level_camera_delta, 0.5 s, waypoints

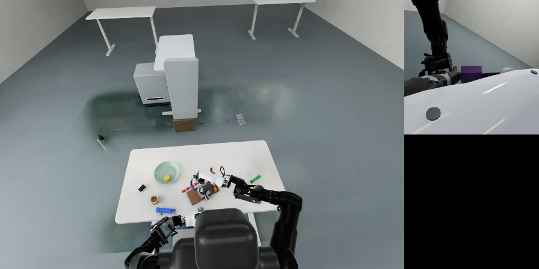R -69 880 384, -85 15 -50, -52 -38 77, 22, tips -26 117 185, -32 165 206, -38 125 157, -59 130 148, -79 136 140. L 31 1041 285, 68 -73 -6, 70 62 36, 30, tips 10 116 196, 12 179 203, 23 127 151, 45 133 146, 66 138 140. Camera 1238, -2 76 65, 100 2 0

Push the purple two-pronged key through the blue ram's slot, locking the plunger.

R500500500500500500478t500500500i500500500l500500500 L471419542483477452504i500500500
